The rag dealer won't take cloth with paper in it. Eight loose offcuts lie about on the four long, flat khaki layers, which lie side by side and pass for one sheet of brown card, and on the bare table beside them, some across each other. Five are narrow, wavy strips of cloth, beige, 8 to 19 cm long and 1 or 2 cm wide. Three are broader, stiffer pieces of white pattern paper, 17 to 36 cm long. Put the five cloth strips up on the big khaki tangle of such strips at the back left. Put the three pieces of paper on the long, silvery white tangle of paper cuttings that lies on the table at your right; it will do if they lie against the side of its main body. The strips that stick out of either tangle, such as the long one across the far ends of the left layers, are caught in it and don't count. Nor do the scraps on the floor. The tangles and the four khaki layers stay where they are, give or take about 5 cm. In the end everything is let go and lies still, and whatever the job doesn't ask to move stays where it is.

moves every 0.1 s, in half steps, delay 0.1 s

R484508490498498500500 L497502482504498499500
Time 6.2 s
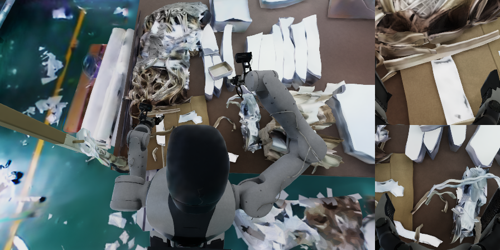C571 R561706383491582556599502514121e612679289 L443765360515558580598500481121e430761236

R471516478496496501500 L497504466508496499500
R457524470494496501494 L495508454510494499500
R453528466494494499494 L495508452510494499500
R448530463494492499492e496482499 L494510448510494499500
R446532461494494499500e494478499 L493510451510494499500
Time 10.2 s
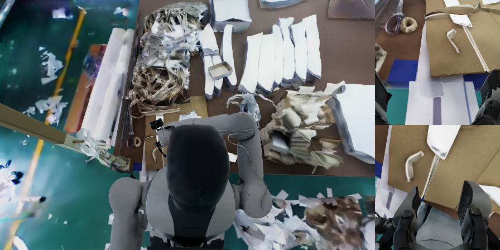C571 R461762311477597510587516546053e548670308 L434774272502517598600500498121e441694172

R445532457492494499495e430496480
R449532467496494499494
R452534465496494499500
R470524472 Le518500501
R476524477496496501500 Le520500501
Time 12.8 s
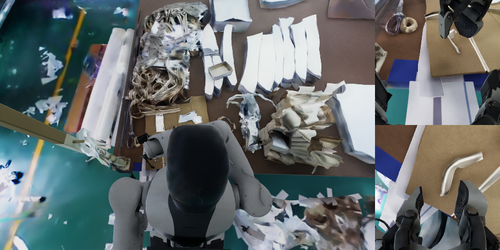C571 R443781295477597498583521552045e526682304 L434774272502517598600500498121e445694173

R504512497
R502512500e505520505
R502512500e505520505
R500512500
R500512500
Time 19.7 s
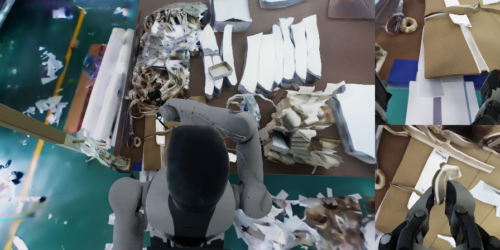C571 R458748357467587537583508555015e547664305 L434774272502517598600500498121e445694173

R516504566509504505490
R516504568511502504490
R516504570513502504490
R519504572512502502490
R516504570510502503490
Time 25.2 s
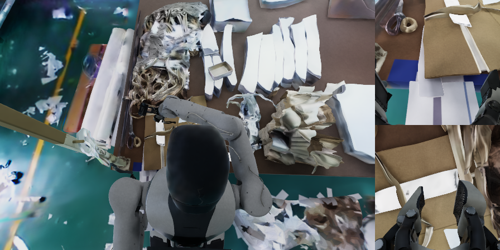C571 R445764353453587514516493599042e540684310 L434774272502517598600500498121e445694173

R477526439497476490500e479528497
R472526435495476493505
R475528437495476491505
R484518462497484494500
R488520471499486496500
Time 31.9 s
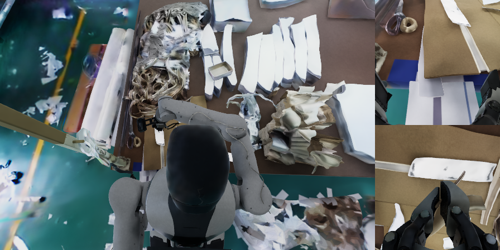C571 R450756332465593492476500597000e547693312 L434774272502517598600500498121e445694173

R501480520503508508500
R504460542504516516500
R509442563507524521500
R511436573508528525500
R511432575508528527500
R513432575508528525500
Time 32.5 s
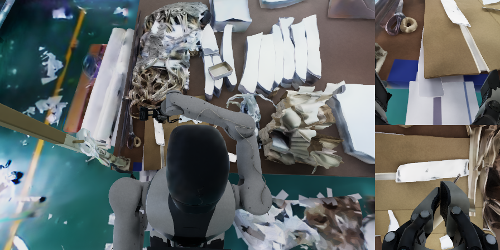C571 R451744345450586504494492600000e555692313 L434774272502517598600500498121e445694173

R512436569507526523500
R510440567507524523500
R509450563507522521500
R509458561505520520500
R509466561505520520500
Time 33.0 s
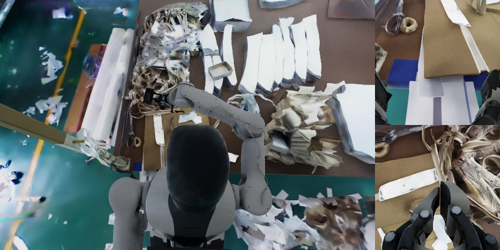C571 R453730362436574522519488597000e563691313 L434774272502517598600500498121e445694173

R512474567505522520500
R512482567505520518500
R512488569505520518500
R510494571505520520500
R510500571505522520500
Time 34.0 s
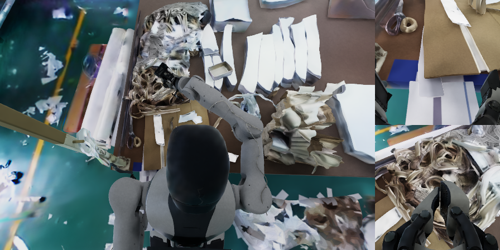C571 R458723397429547553557491582000e563699313 L434774272502517598600500498121e445694173

R506504566505518520500
R508510566503520518500
R505514564503520518500
R501536550502514512500
R499556535501508506500
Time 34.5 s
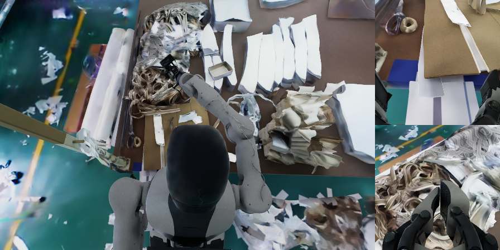C571 R461724415433532567570498571000e556704313 L434774272502517598600500498121e445694173

R496570515
R496574503
R495550497
R495542497
R493540497
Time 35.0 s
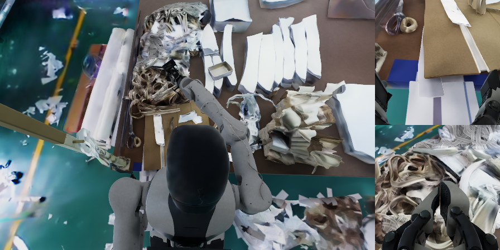C571 R462737418435531569572499569000e549709311 L434774272502517598600500498121e445694173

R495548497
R495534497
R495526497
R495522497
R495522497
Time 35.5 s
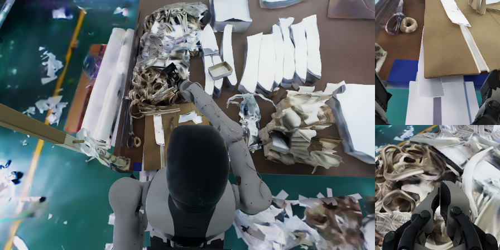C571 R461745418435531569572499569000e546712310 L434774272502517598600500498121e445694173

R495518497
R495516497
R495516497
R495516497
R495516495
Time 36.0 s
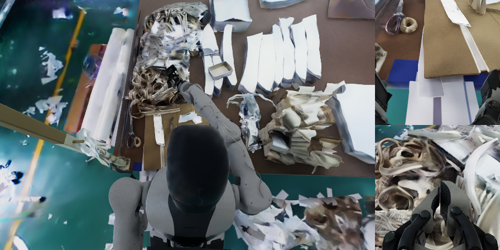C571 R462749418435531569572499569000e544713309 L434774272502517598600500498121e445694173

R495510495500498500540
R495504497500498500540
R496502499500498500534
R493500497500500500515
R496500499
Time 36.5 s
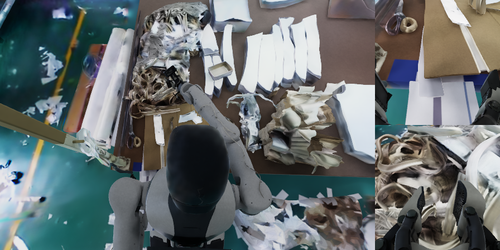C571 R461750418434531569572500569042e543714309 L434774272502517598600500498121e445694173

R495500497
hold
hold
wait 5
R502482486490504499500
R504464471480508499500
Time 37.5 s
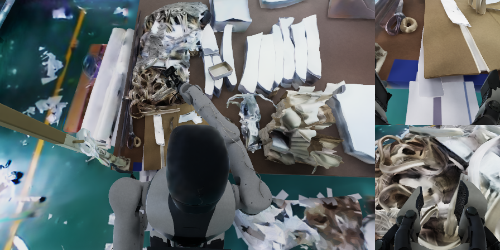C571 R461751417435533569573500568044e545714309 L434774272502517598600500498121e445694173

R504448455478510503500
R505452449476512501500
R503476437474510502500
R501490437476510501500
R503514435474510500500
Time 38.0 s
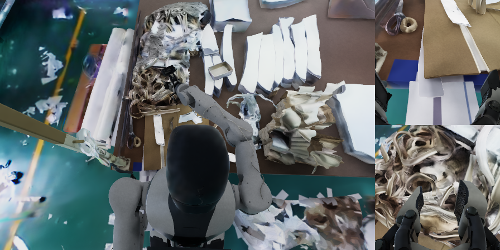C571 R462744405443549566580514558044e558712311 L434774272502517598600500498121e445694173

R501526437474512502500
R501530439474512502500
R501532437472512500500
R501530439472512500500
R501530437474510502500
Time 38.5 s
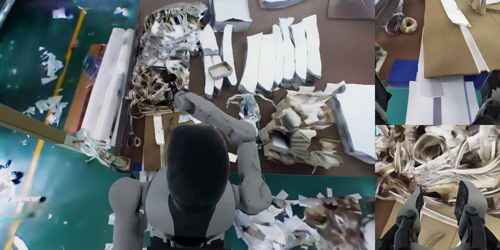C571 R464751389451564559586527543044e562714311 L434774272502517598600500498121e445694173

R503532439474512502500
R503532439472512500500
R499530437472512500505
R499530439474512500505
R497530436474510502500
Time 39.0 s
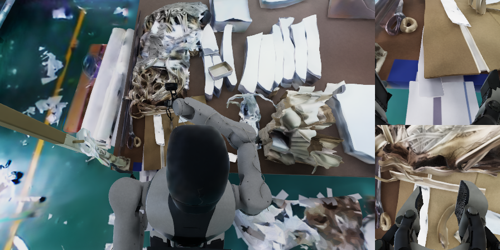C571 R466760374458578547591534524047e563717310 L434774272502517598600500498121e445694173

R497530436472510502500
R499534437472512500500
R511532452477514495500e508398525
R514520474487512494500e505418518
R517526477487512494500e499454508
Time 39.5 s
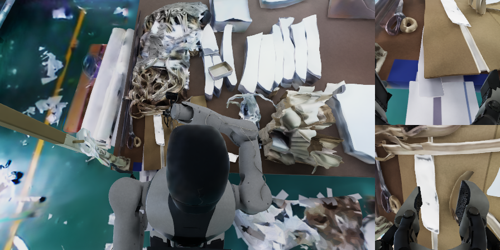C571 R464767359459586532591540509049e563711311 L434774272502517598600500498121e445694173

R509526478487508496500
R500524474486506498500
R499518482490504499500
R501514490494504499500
R499514492492504501500e494484503
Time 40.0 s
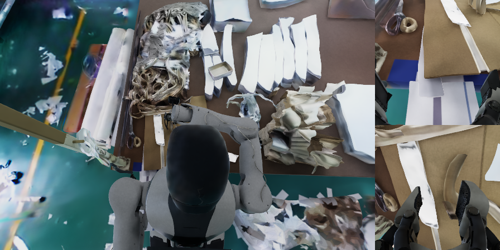C571 R466774353464590524593538497049e563705312 L434774272502517598600500498121e445694173

R499514492494504501500e492478503
R500510498498502498500
R497508496496502499500
R497508494
R499510494494502501500e490476501
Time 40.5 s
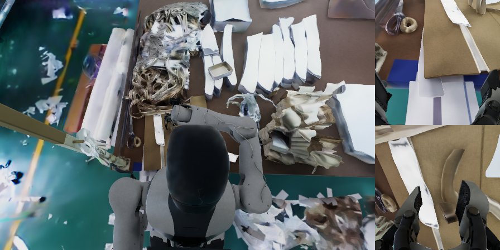C571 R466777352465591520592537492049e561703313 L434774272502517598600500498121e445694173

R497510494494502501500e488468504
R501502506
R498498502
R498496500
R498496500
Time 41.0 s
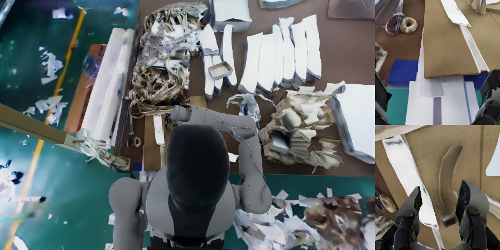C571 R467779350465592517592537490049e560700313 L434774272502517598600500498121e445694173

R498496502
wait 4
R498506498
R495510497
R495514495
R497514494e486476500
R497514494e484470500
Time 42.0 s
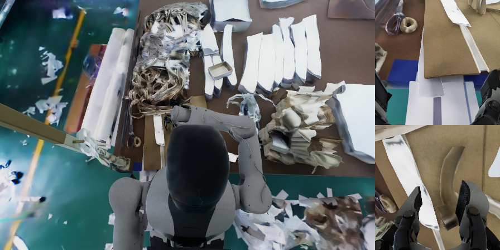C571 R465780350464592517592538490049e559700313 L434774272502517598600500498121e445694173

R502512502
R500512500
R500514500
R500514498e486482500
R500514498e484478500
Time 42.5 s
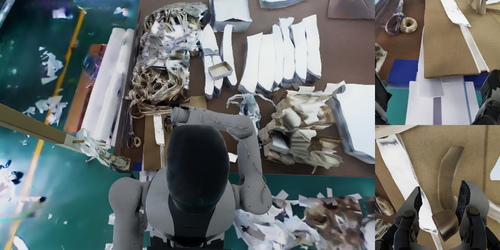C571 R465783350464592517592538490049e557697313 L434774272502517598600500498121e445694173

R503512504
R502510502
R500510500
R500514498
R500516498e488490500
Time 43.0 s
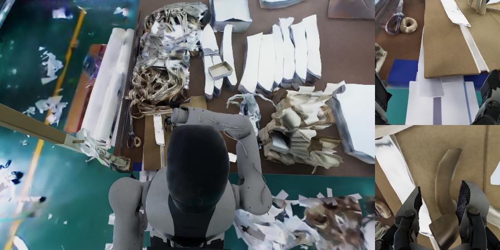C571 R465786350465592518592538490049e555695313 L434774272502517598600500498121e445694173

R500500500
R500500500500500500500
hold
hold
R502506498500500500460
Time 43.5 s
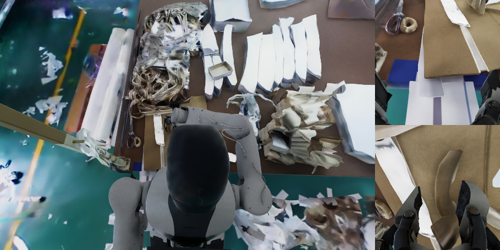C571 R465786350464591518592538490049e554693313 L434774272502517598600500498121e445694173

R502506498500500500460
R499508496498500500464
R500506500500500500484
R500504502
hold
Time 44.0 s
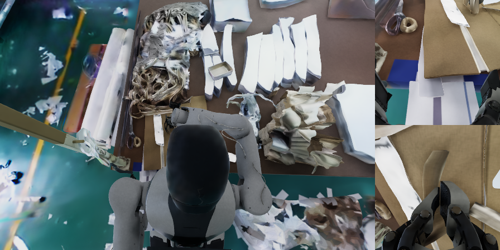C571 R465787350463591518592539489000e554693313 L434774272502517598600500498121e445694173

R502486500
R504472499
R507436503
R509408505e518430495
R509388507e517416489
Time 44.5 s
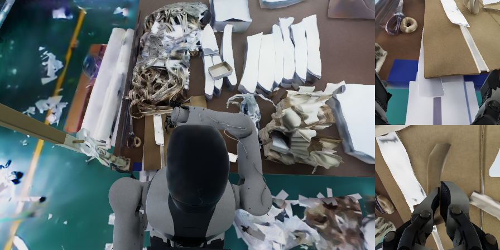C571 R466780349464592517592538489000e556689313 L434774272502517598600500498121e445694173

R513384508
R507428509
R501472506
hold
hold
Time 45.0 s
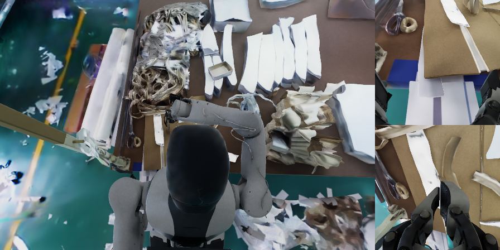C571 R467763350463591518592539490000e558677311 L434774272502517598600500498121e445694173

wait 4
R494504501499494490516
R488510500497488478516
R478514499500484472531
R475518498500482470520e391484473
R475530498500484472521e393498471
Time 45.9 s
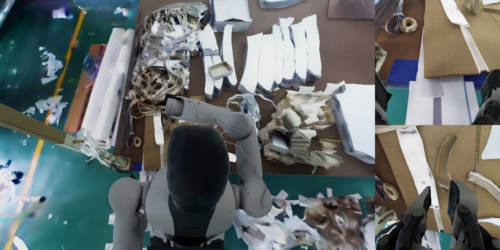C571 R466765349477596512597524496028e547676309 L434774272502517598600500498121e445694173

R478536503502486473511
R484544498501490480506
R490546497500492488500
R493542497499494490500
R495528497499498494500
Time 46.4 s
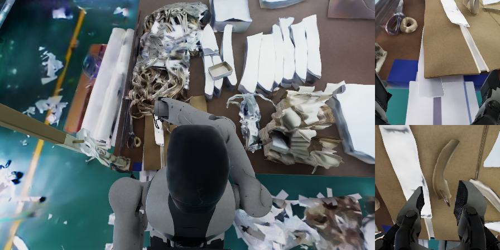C571 R463774350493599511600507505043e529680304 L434774272502517598600500498121e445694173

R493522495501498496500
R496520499499498494500
R493520495
R491520491498498498500
R495516495
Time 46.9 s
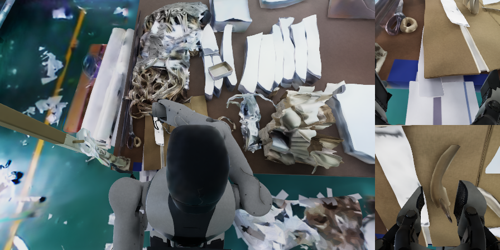C571 R463779350498599511600501507043e526688304 L434774272502517598600500498121e445694173

R493516491498498498500
R495516495
R493512493
R495506495
R497502496
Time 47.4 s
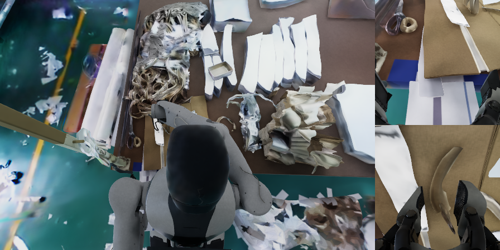C571 R462782350499599511600500508043e526693304 L434774272502517598600500498121e445694173

R497500496
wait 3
R498506498
R497512496500498498500
R497512496
R495514493
R497514496
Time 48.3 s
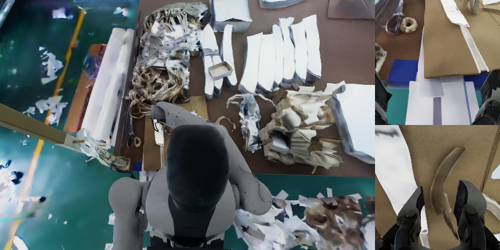C571 R462784349500599511600499509043e526695304 L434774272502517598600500498121e445694173

R498512498
R498512500
R498512498
R499512496
R500512498
